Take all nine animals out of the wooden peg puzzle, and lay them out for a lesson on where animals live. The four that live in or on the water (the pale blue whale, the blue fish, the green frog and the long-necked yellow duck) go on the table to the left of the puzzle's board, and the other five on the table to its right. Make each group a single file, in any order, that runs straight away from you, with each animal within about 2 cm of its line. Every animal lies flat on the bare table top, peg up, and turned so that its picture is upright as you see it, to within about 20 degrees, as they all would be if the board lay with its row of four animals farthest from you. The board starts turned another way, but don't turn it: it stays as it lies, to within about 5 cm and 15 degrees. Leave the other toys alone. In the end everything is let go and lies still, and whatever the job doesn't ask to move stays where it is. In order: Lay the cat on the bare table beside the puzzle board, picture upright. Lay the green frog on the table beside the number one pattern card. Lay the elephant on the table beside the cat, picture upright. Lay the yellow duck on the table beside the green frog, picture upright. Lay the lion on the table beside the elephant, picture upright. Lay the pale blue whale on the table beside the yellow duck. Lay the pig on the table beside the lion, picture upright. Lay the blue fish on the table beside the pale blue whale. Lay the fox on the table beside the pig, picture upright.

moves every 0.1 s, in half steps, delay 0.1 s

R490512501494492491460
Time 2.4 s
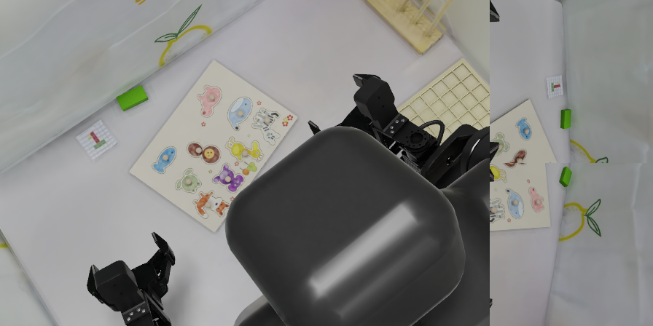C581 R539764323442558557570500571108e625702231 L452766258464559572589497546107e512703149

R479522499486484484460
R463524505486478481460e517550596
R456534505484474480460e508558614
R455536507488472478460
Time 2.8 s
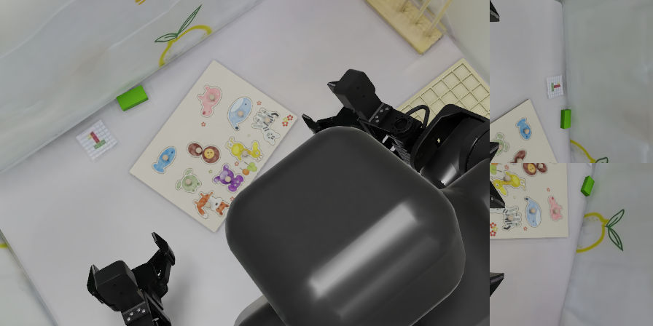C581 R535771321445571543562500579062e626708242 L452766258464559572589497546107e512703149

R455540507488474478471
R456540505486474477486
R458540506487474475500
R460536507490474475500
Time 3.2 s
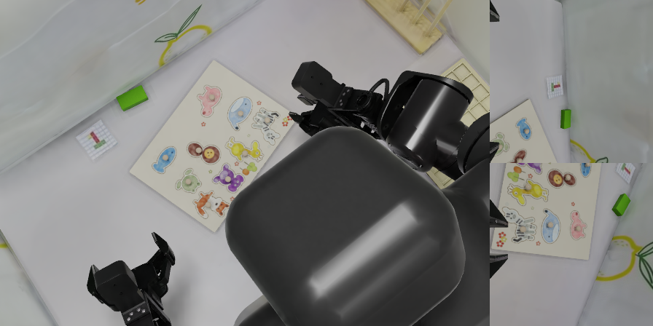C581 R528781321453585525546500589028e620719264 L452766258464559572589497546107e512703149

R462534507490474475500
R467530507493474474500
R471528508494474472500
R472526506494474472500
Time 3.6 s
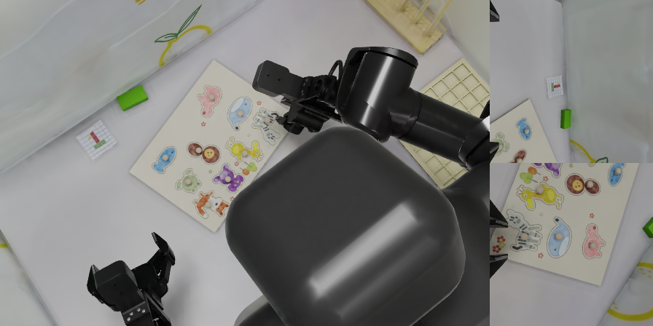C581 R523789321467594510529500596028e609724286 L452766258464559572589497546107e512703149

R476522508497474472500
R484518511498474470500
R489516514498472466500e412432648
R490514522502478471500e419446607
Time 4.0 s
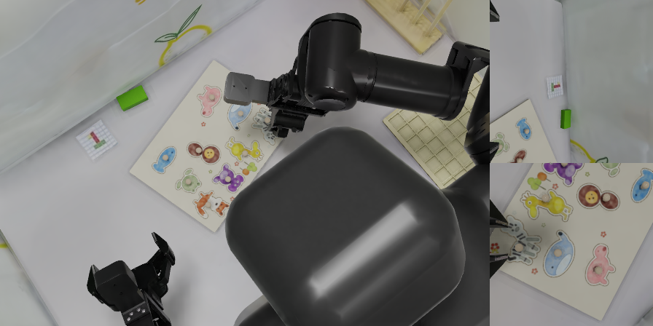C581 R518794319484599500512502599028e597719307 L452766258464559572589497546107e512703149

R490510527505486482500e441466559
R488508511501492491500
R490510501500494493500
R490510501502494494500
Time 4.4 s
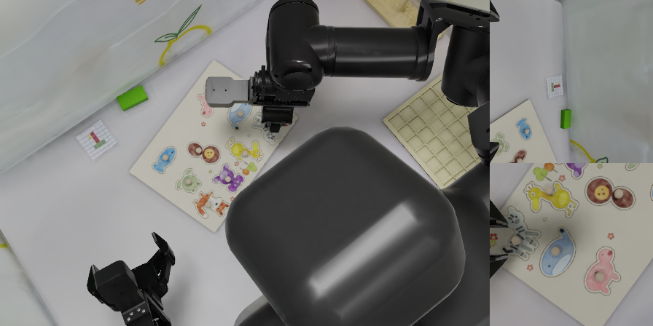C581 R517797322495600500503500600028e587713320 L452766258464559572589497546107e512703149

R491510499500494493500e470480524
R493510500499494494500e473474528
R496504510
hold
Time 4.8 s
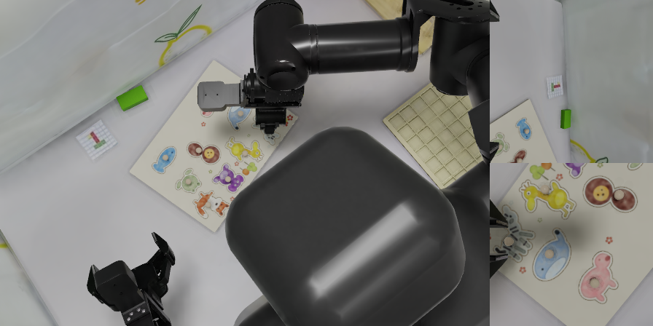C581 R515799321500600500499500600028e581710323 L452766258464559572589497546107e512703149

hold
hold
R503516499
R504534498
R507538497
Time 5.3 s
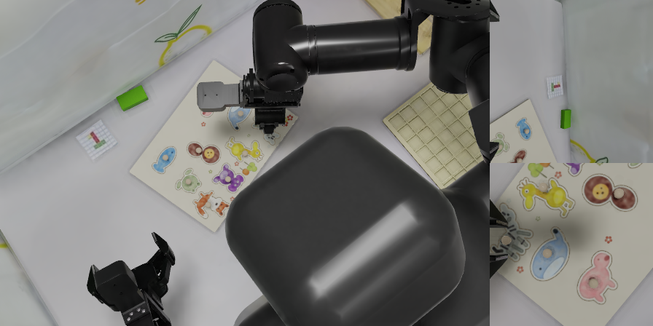C581 R515800322500600500499500600028e580710324 L452766258464559572589497546107e512703149

R504534498
R499524497e486490510
R499518497e487486513
R501508506503500499472
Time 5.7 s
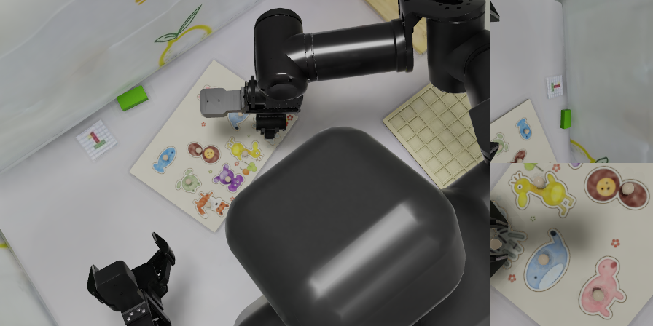C581 R516807321500600499499501600028e579709324 L452766258464559572589497546107e512703149

R502504504503500499472
R502500501501500498483
R500500500500500500489
R500494500500500500489e496486514
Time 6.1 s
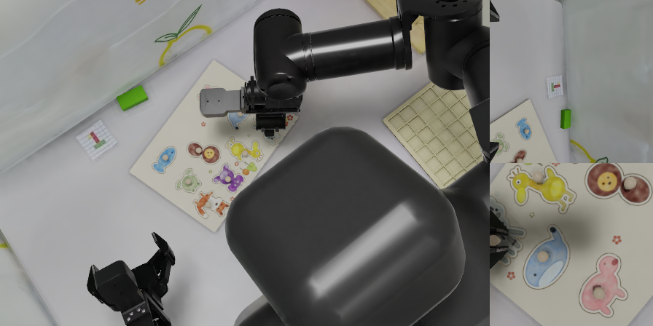C581 R516808321500600501499499600011e578708325 L452766258464559572589497546107e512703149

R500490500500500500489e496482517
R501478506
R501470503
R496464502
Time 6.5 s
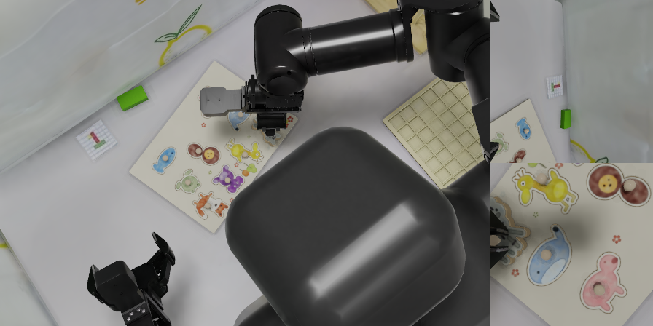C581 R516805321500600500499500600011e579706327 L452766258464559572589497546107e512703149

R496460502
R496474502e500482514
R498492503e497486512
R501500506
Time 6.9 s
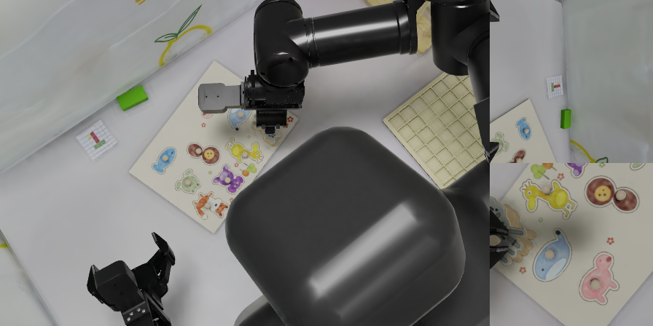C581 R516799321500600500499500600011e579704329 L452766258464559572589497546107e512703149

hold
hold
hold
R501498506500486500490 L504504505494502501460
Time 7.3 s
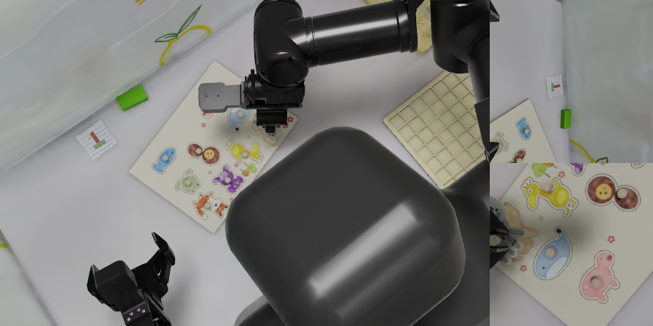C581 R516799321500600500499500600011e579703330 L452766258464559572589497546107e511703149

R502498511500472500490 L506506509487506501460
R503494518503464499490 L511506516487508499460e444518495
R507494523503462499490 L510506521489506498460e436522497
R508494524502460501490 L514508523489508495460
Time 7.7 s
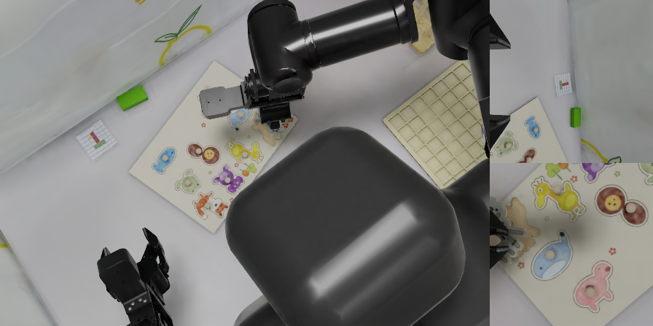C581 R516799323500600500480500598011e578698333 L453768259467566568590500544062e506705149

R510494525503460499490 L514510523489508495472
R508496524503460499490 L511508524489508495487
R507496526501460498490 L512510522489508495500e456532524
R510496525501460498490 L511508524489508495500e455532526
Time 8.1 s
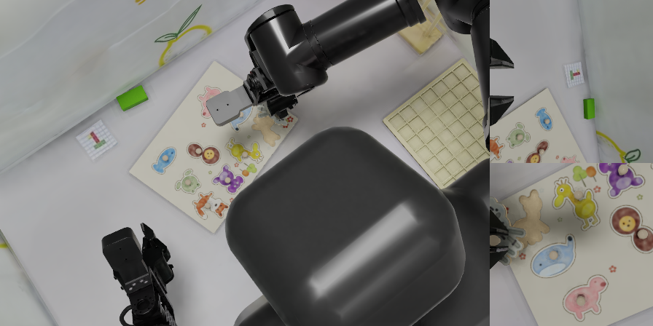C581 R517798328500600500452500588011e576689338 L456771263474573563592500539028e499711153

R510496525503460499490 L510510521488508497500
R511496524501462498490 L509508523488508497500
R511496524500462500490 L512510522489508495500
R509498527502462501490 L509510523489508495500
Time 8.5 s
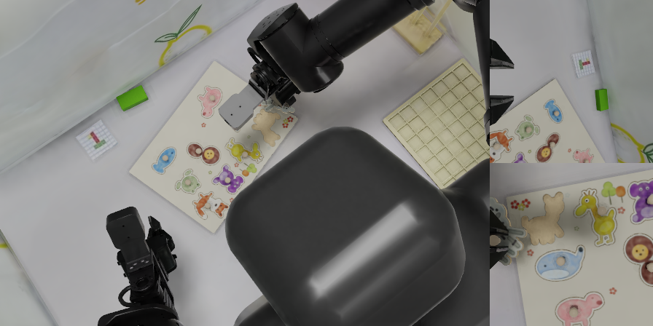C581 R519798332499600500429500570011e575681342 L459774266480580556594500533028e492718160

R512498526501462498490 L510514521488508497500
R510498525501462498490 L509512523488506497500
R507498526503462499490 L512514522489506495500
R510500525503462499490 L511512524488508497500e467522548
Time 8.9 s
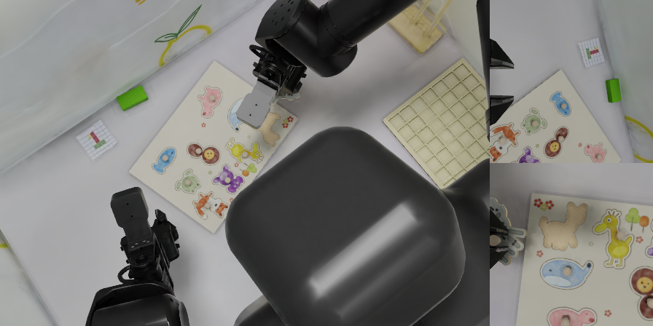C581 R520797336499600500414499551011e575676343 L461777269484585550596501529028e488723168

R508500524500460500490 L511514519486508496500e466520549
R509500527501462498490e503490502 L504514519487508499500
R508498529501462498490e503492502 L509514520488508497500
R508500524500462500490 L513514520488508497500
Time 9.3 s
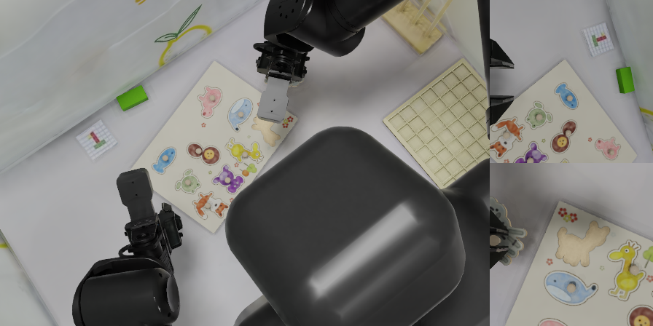C581 R522797341499600500402499520011e574672344 L465780273491591541597499523028e481728179

R509500527502462501490 L495518516486506500500
R505502525500462500490 L499518516486506500500
R505502525501462498490 L504518517486506500500
R505502525503462499490 L508518517485508498500
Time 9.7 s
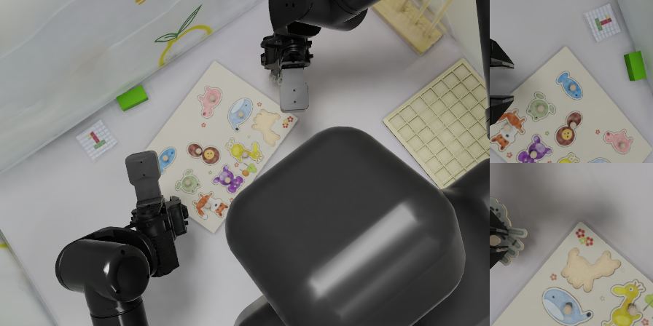C581 R523798345499600500400499491011e573670344 L467784276494594532598500518028e470728188

R507502523502462501490 L505518518485508498500e453494551
R505502525500462500490 L504518517486508500500
R505504525501462498490 L506518516486508500500
R504504524503462499490 L513516518487508499500
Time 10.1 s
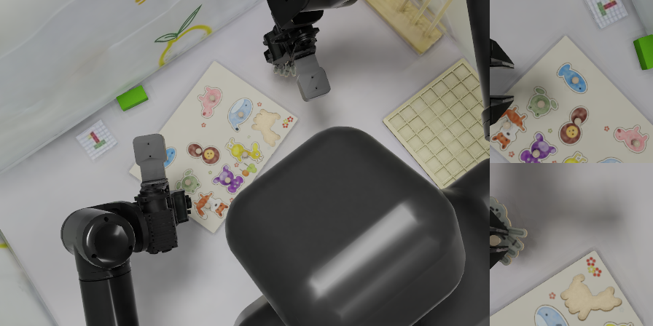C581 R525798350499600500407499463011e569669344 L469787279497597522599500513028e462728198

R505506522500462500490e483506496 L508518517486508500500
R505506522500462500490e482508495 L511518516484508499500e473488554
R503510521500462500490 L511516516484508499500
R504512517501462498490 L505516518486508500500
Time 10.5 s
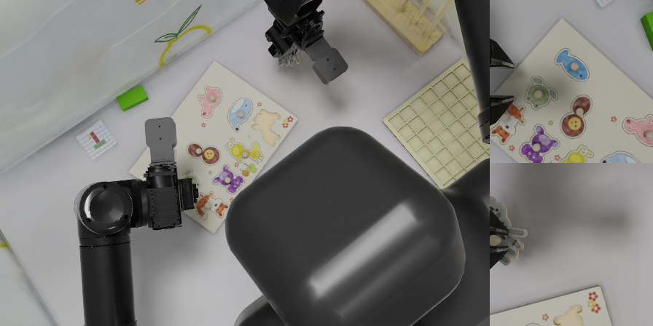C581 R526799355499600500421499439011e564670343 L472791282499599511600500508028e458726208

R507512519501462498490 L511516516486508500500
R507516514498460499490 L509518515487506501500e475480550
R507516514500462500490 L509518515488506500500e473478547
R506512506501478498490 L499510509493506503500
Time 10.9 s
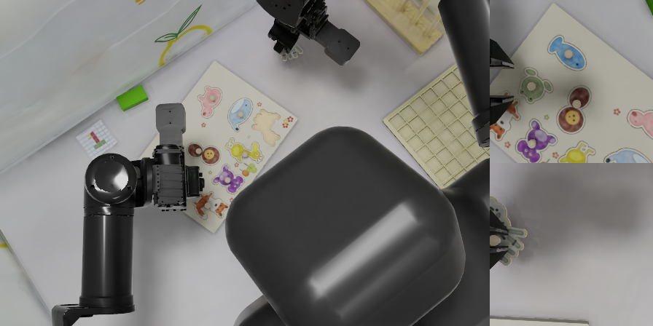C581 R527801359499600499442499419011e559671342 L474794285500600502600500503028e456724218

R503512502501480498490 L504506509
R501514503500474500490 L508510510e482486513
R502514501500476500490 L508510510e474482514
R502512501500482500490 L498508506
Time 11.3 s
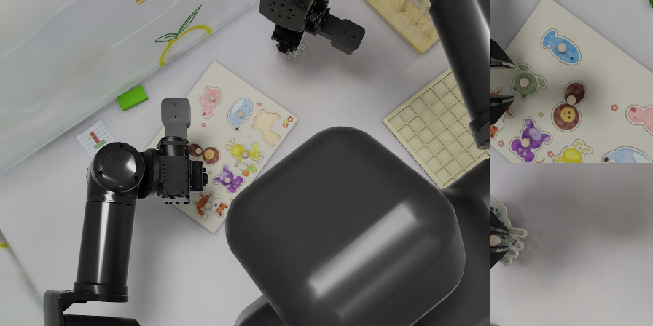C581 R528804360499600500457500410011e556672341 L476796287500600500600500502028e453722222

R500512500500484500490e502516497 L503508507
R500514500500484500490e504518498 L504508509
R499514494497486501490 L506508509e480484516
R498510496497492501490 L503506507e473480513
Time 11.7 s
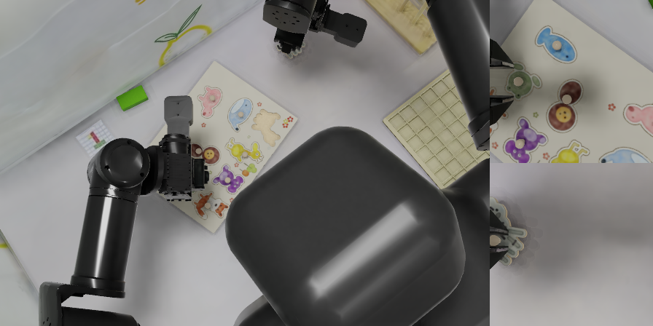C581 R528806361500600500468500405011e556674340 L477798288500600500600500501028e452720224

R498506496 L493502500
hold
R499502497
hold
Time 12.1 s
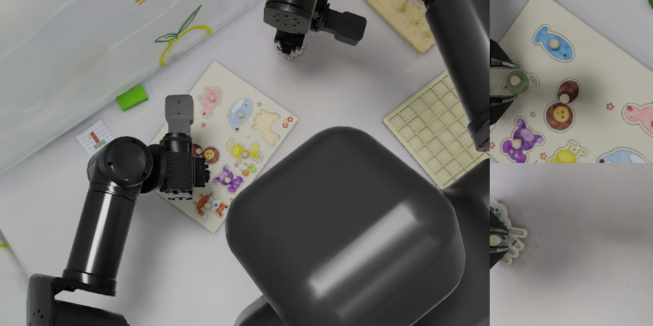C581 R528806361499600499470499405011e555675340 L476798289499600500600501501028e449718226

R499502497
R499502497
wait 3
R499504497 L500516500
R499508497 L498532499
R500510500 L499534497
R499508502 L499530497
R500506500 L500522500e491490511
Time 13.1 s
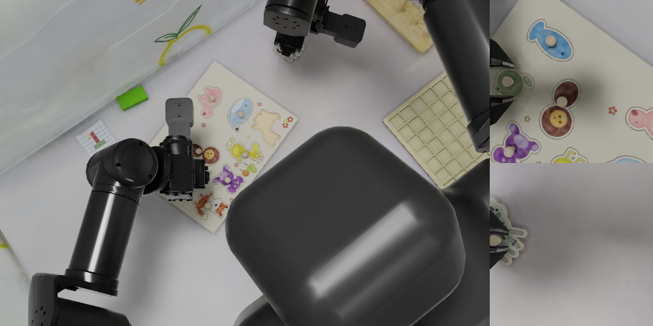C581 R528808361499600499470499405011e555676339 L476803289499600500600501501028e449718226

L498516499e489488510
R501502503501500498517 L494510498499500502472
R501500503501500498517 L497506498499500502472
R502498501500500500514e512504503 L500502500500500500483
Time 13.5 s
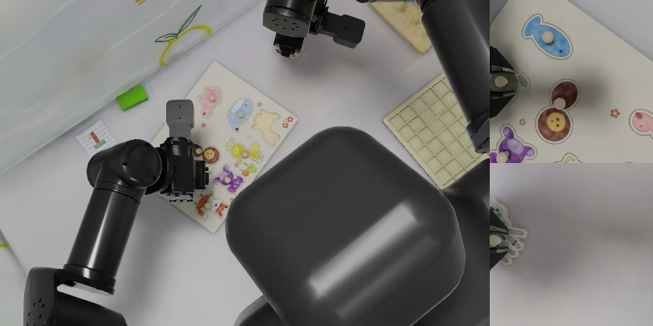C581 R528809361500600499470499404018e555677339 L476806289500600500600500501014e448717227

R502498501500500500505e514504504 L500500500500500500489
R498494499 L500494500500500500489
R498490499 L500490500500500500490
R501478503 L500480500
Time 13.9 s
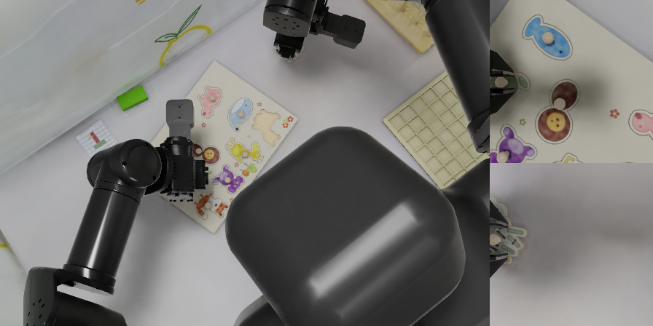C581 R528808360500600499470499404027e556677339 L476806289499600500600501501011e448717227

R501468506 L500472500e484490499
R498460506 L500466500e482488498
R497456505 L494462501
R497472505 L497476501
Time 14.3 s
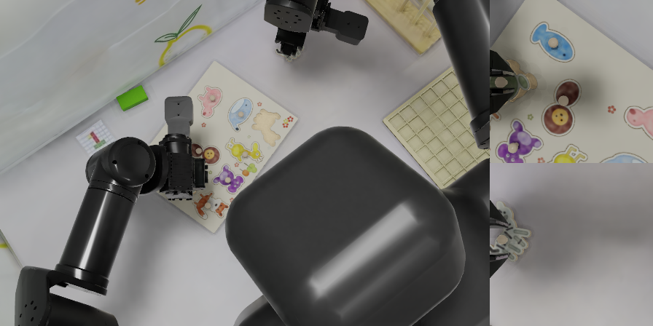C581 R528803360500600499470499404027e558672341 L476801289500600500600500502011e446715227

R496488507 L499492502
R499496502
hold
R498496503
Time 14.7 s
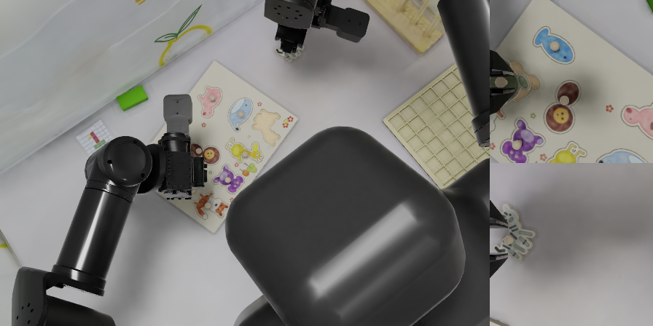C581 R528800360500600499470499405027e559670342 L476798289499600500600501502011e445715227

R497496505
R500498504
hold
hold
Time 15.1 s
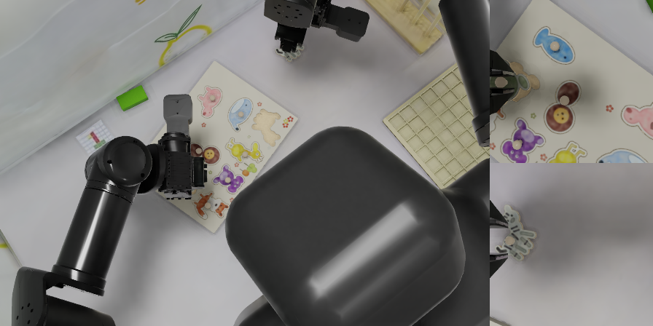C581 R528800361500600499470499404027e559669342 L476798289499600500600501501011e445715226

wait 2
R496500491500502500500 L494500498500486500490
R493498481499504497500 L488498500500474500490
R487496468498506496500 L479500496498464499490
R480496464 L478500498500460500490
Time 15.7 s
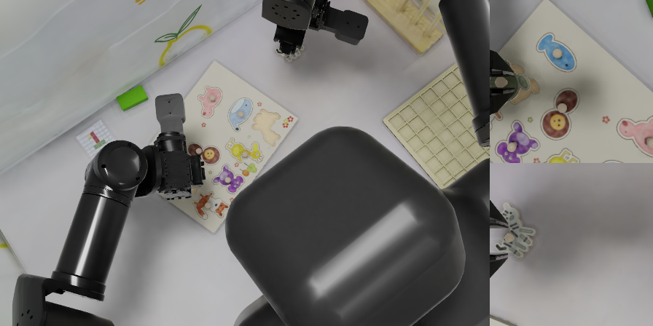C581 R528799359501600500468500405027e559669342 L474797289500600500599500514011e445716224

R479496458498504499500 L474500495500460500490
R481494459497506498500 L479498496501462498490
R480494461497506498500 L473500497500460500490
R479494463499504497500 L476500497498460499490
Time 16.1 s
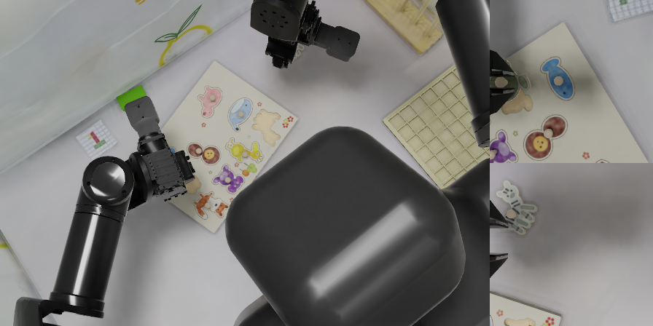C581 R524799351503600499464500407027e557669341 L469797289500600500591500542011e445718217

R481496459499504497500 L476500497500460500490
R482496458497504498500 L476500497500460500490
R482498458497506498500 L477500495500462500490e495500475
R482498458497506498500e499514497 L476500497500460500490e493498477
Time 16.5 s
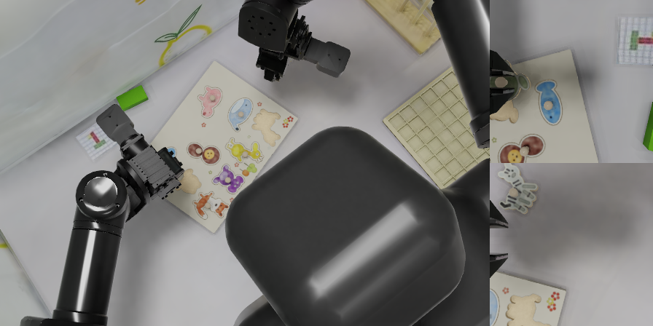C581 R521798344505600498460500408027e555669341 L465796289500600500575500566011e446720212

R482498458497504498500e501516498 L476500497500462500490
R483500456497506498500 L479500496500462500490
R483500456497506498500 L475500494500460500490
R483500456497506498500 L476500497500460500490
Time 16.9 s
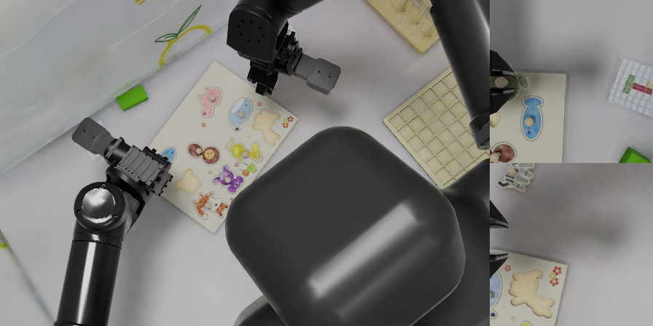C581 R518797337507600497456500410027e555671340 L460796288500600500553500585011e447720208

R481500459497506498500 L476502497500460500490e503502488
R482500458497504498500 L478502498500462500490e499500490
R481500459499504497500 L476502497500462500490
R482500458499506497500e500520496 L478502498500462500490
